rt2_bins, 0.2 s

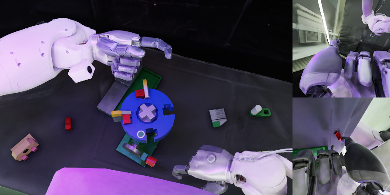R 264 -93 76, -32 23 -92, -64 -77 3, 35, tips -47 -71 200, -42 -113 200, -21 -75 99, -2 -79 92, 15 -87 82. L 453 56 366, -54 -74 40, 48 -66 -58, 62, tips -55 63 200, -54 136 201, -20 75 102, 0 77 96, 19 83 84. Camera 187 3 796, 38 9 -92, 24 -97 0

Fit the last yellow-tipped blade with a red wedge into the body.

0 125 132 127 132 131 131 153 128 128 128 128 128 128 128 128 128 128 128 128 128 128 128 128 128 128 128 128 128 86 128 128 128 128 128 128 128 128 128 128 128 128 128 128 128
